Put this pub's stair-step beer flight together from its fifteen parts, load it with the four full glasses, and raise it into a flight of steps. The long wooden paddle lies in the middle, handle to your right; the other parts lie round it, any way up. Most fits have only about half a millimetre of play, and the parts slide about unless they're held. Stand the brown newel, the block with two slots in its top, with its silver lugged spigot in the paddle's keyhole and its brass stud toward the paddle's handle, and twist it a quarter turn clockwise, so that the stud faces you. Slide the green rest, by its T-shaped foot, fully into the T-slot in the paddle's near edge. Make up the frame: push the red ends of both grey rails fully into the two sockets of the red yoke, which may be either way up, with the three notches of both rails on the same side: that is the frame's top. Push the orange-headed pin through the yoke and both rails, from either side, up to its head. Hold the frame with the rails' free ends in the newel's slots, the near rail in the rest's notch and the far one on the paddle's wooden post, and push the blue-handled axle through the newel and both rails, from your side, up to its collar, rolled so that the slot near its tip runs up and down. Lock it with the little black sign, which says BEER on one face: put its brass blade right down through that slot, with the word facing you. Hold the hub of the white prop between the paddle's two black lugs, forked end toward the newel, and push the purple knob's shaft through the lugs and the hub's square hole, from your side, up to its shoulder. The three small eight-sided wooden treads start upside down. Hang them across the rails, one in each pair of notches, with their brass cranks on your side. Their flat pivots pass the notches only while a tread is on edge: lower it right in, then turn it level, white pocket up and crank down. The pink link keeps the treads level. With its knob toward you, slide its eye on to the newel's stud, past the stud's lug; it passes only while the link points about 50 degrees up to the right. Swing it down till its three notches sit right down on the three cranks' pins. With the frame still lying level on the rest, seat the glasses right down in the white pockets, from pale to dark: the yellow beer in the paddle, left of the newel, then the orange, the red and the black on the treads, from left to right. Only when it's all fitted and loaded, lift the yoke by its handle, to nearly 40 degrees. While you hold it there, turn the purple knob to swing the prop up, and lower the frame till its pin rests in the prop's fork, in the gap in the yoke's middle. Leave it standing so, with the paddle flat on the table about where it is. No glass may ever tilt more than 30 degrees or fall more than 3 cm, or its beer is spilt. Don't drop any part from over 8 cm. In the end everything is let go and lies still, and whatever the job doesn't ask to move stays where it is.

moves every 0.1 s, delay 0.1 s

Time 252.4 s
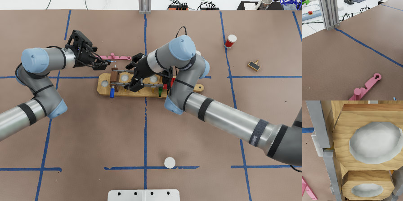C569 R470687346433574502496500400087 L447690377552568551570500429087

hold
R500500500500500498500
R500500500500500496500
R500500500499500492500
R501501500499500489500
R501501500499500491500
R501501500500500493500
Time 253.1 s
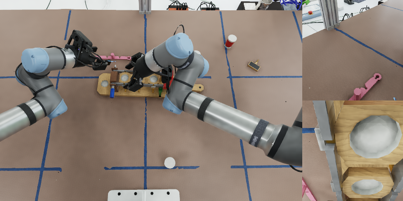C569 R470687346437578502496500400087 L447690377552568551570500429087

R501500500500500496500
hold
hold
hold
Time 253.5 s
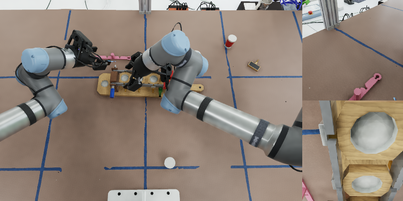C569 R471686346441581502496500400087 L447690377552568551570500429087

hold
hold
hold
R499501500500500500460
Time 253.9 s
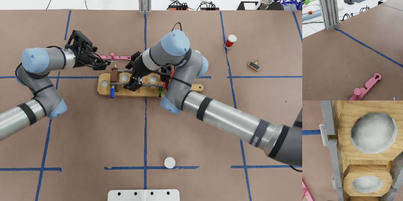C569 R471687346441581502496500400087 L447690377552568551570500429087

R499500500500500500460
R499500500500500500460
R499500499
R499500499500500500460
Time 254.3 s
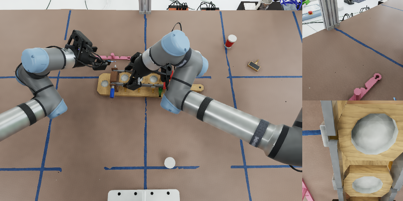C569 R471687346441581502496500400074 L447690377552568551570500429087

R499500499500500500460
R499500499500500500460
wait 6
R500500500500500503490
R499500500500500506490
R499500500500500509490
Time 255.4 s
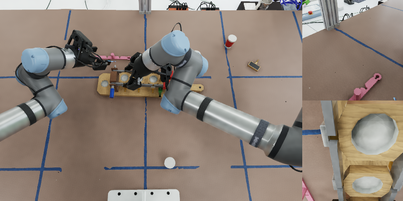C569 R471687346440580503496500400074 L447690377552568551570500429087

R500500500500500512490
R500500500500500509490
R501500500500500507490
R501500500500500504490
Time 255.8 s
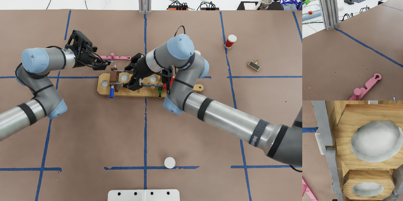C569 R470687346434575503496500400074 L447690377552568551570500429087

hold
hold
hold
hold
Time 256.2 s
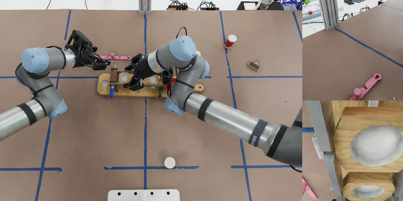C569 R470687346432573503496500400074 L447690377552568551570500429087

hold
hold
R500500500500500500514
R500500500500500499513
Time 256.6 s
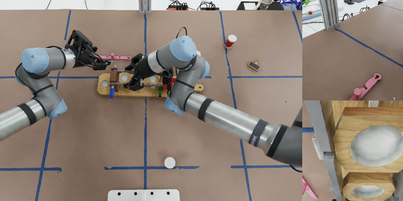C569 R470687346432573503496500400074 L447690377552568551570500429087

R500500500500500499513
R500500500500500499513
R500499500500500500510
hold
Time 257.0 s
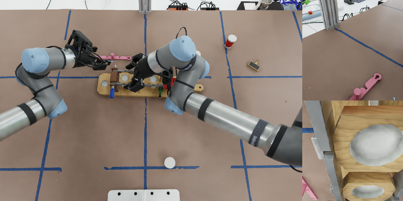C569 R470687346432574503496500400087 L447690377552568551570500429087

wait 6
R500498500
R500496501
R500490501
R501484501
R501480501
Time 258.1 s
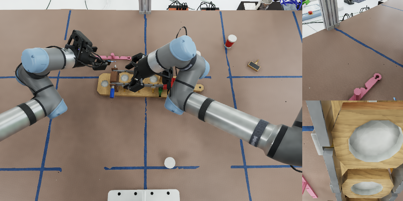C569 R470686345432573503496500400087 L447690377552568551570500429087

R501478501
R509480502502499498500
R517484504503498497500
R535487507508497493500
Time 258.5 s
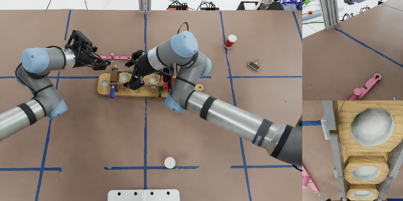C569 R471681346432574503496501400087 L447690377552568551570500429087

R552489510512495490500
R571490514516493485500
R586491517520491482500
R596492518521490480500
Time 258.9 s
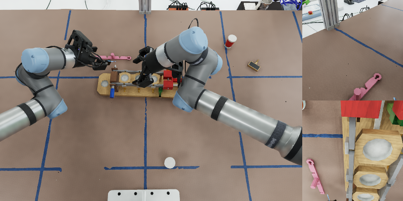C569 R484678348439579508502511401087 L447690377552568551570500429087

R603493519521489478500
R606494519519488478500
R607495519518488478500
R608497519516488478500
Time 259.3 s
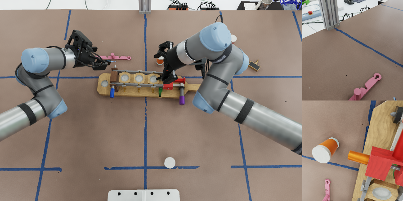C569 R505677353451585516512526404087 L447690377552568551570500429087

R608498519514488478500
R608499519512488478500
R608499519511488477500
R607499519510487477500
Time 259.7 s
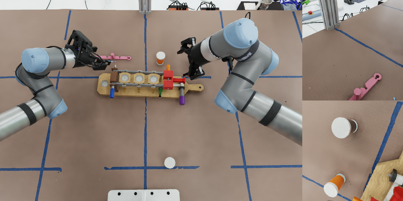C569 R531676357464591523527534410087 L447690377552568551570500429087

R607499519509487477500
R608499519507486477500
R608500519506486477500
R608501519504486476500
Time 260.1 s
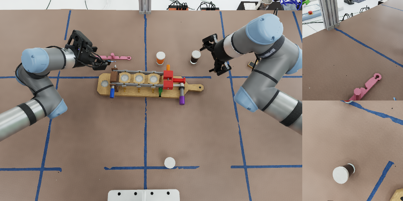C569 R557676362479594528543534417087 L447690377552568551570500429087

R608503519503485476500
R607507519501485475500
R607511519500484474500
R605518518499484474500
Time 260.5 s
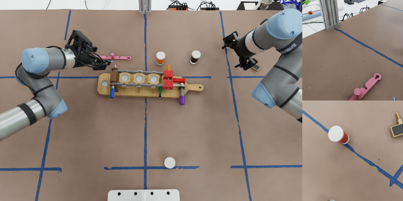C569 R582677367495596529559526424087 L447690377552568551570500429087

R604526518497484474500
R595531516496485476500
R586534514496487479500
R568531511496490484500
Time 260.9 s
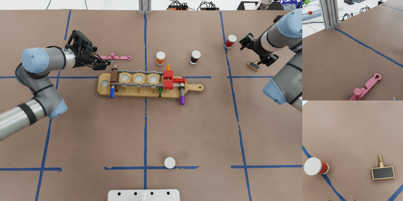C569 R606682372511595528573512433087 L447690377552568551570500429087

R553527508497493488500
R534519505498496493500
R521512503499498496500
R511507502
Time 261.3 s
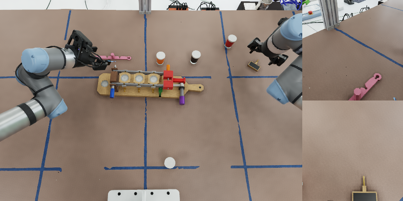C569 R620689374519594527578502438087 L447690377552568551570500429087

R506503501
R503502501
R502501501
hold
